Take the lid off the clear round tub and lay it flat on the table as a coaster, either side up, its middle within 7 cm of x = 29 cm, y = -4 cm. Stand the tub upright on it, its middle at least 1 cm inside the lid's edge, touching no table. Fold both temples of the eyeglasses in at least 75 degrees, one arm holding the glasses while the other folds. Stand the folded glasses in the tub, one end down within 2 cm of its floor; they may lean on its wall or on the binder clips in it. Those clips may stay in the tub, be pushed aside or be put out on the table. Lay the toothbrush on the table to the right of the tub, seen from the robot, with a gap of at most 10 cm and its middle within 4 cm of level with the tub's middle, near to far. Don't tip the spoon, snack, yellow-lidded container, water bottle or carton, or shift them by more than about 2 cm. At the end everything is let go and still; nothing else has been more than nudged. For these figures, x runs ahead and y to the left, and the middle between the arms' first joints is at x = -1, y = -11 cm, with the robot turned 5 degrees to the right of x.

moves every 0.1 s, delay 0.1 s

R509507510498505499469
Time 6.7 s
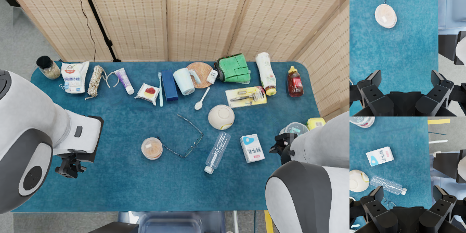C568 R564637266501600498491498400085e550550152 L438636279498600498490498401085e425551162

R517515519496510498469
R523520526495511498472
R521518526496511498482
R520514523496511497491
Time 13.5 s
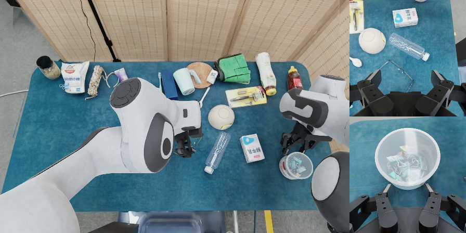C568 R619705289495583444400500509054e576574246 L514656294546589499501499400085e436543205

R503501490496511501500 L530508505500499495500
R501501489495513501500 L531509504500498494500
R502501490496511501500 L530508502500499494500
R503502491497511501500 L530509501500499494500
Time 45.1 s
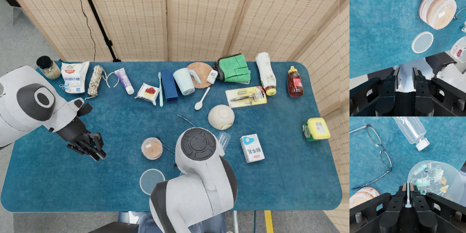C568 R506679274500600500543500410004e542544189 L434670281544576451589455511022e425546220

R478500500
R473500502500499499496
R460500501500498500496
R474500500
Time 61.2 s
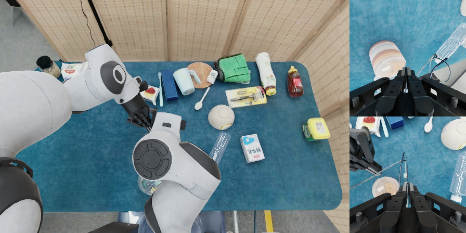C568 R493665293507594533598500480003e545544193 L477680307543576451589456511001e432558245

L507495487
L508493483
L504495490
L505499495
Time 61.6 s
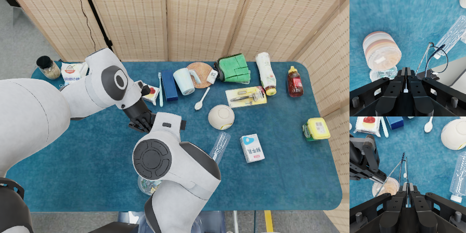C568 R493665293507594533598500480003e545544193 L479677301543576451589456511001e433555240

L508501497
L510500496
L508499496
L505499496
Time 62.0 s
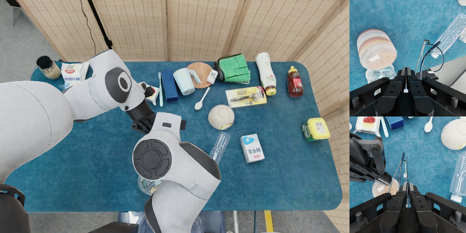C568 R493665293507594533598500480003e545544193 L482677300543576451589456511001e434554239

L505500497
L507500497
L505500497
L502500498
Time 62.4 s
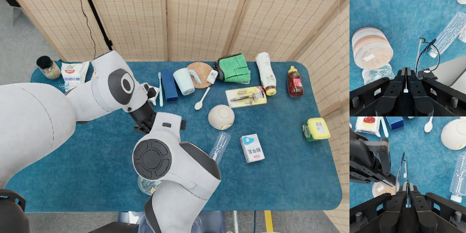C568 R493665293507594533598500480003e545544193 L484676299543576451589456511001e434554239

hold
hold
hold
L487493506500500500522
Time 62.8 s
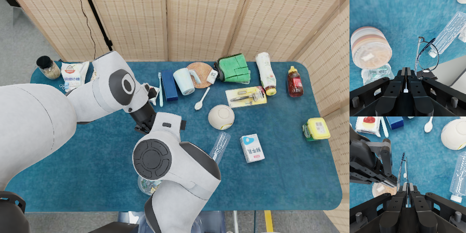C568 R493665293507594533598500480003e545544193 L485676299543576451589456511001e434553238

L475487511500500499522
L478487509500501499520
L481486507500501500511
L483485507
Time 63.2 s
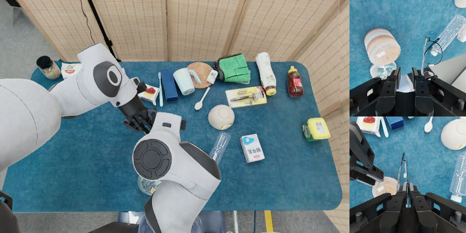C568 R493665293507594533598500480003e545544193 L477672302544575451589455511023e432553237

L474479511
R497499495498496498497 L468479506
R494498490495492495497 L470483500
R492497487493492494497 L472484498
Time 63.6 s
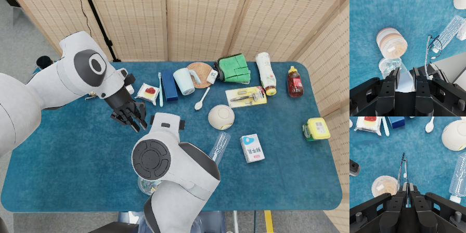C568 R492665292507594532599498484003e545544193 L466664305544576452589455511024e430552235

R492495489493493494497 L470483499
R493496489492492494497 L469483500
R493498488492492494497 L469484500
R492497488492492495497 L470483499
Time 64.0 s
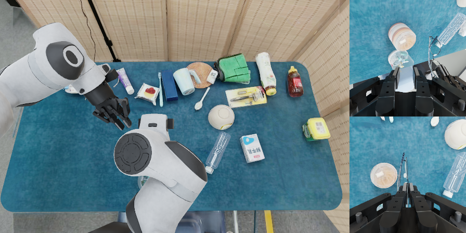C568 R489664288513596523599488497003e544544193 L454658305544576452589455511024e427550232

R493497488492491495497 L469482499
R493497488492492495497 L470483499
R492497488492492495497 L470483500
R492497488492491496497 L470484500
